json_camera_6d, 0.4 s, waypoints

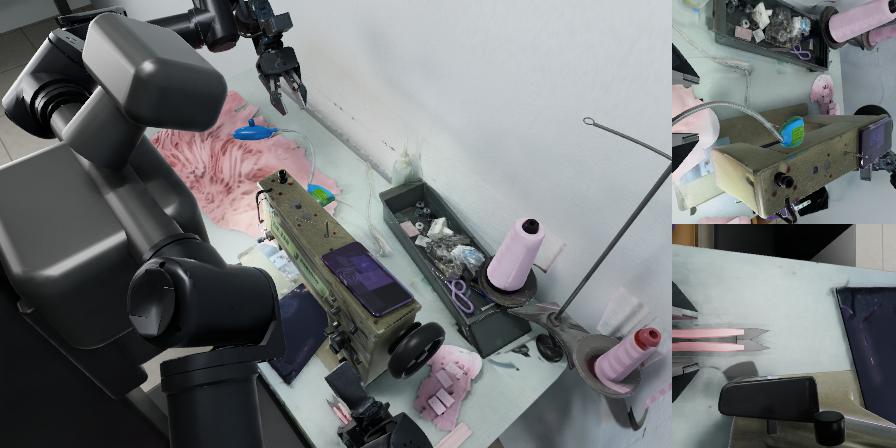R 34 394 949, -25 31 92, 78 -49 38, 33. L -97 -262 1083, 35 93 12, -88 37 -29, 37. Camera 1012, 0 -61 -79
{"right": {"position": [0.034, 0.394, 0.949], "rotation": [-0.568, -0.814, 0.120, 0.785, -0.492, 0.377], "gripper": 0.033}, "left": {"position": [-0.097, -0.262, 1.083], "rotation": [0.317, 0.007, -0.948, -0.881, 0.372, -0.292], "gripper": 0.037}}

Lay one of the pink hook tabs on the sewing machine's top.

{"right": {"position": [0.036, 0.388, 0.940], "rotation": [-0.546, -0.830, 0.117, 0.800, -0.475, 0.366], "gripper": 0.040}, "left": {"position": [-0.097, -0.262, 1.083], "rotation": [0.323, 0.011, -0.947, -0.878, 0.378, -0.295], "gripper": 0.038}}
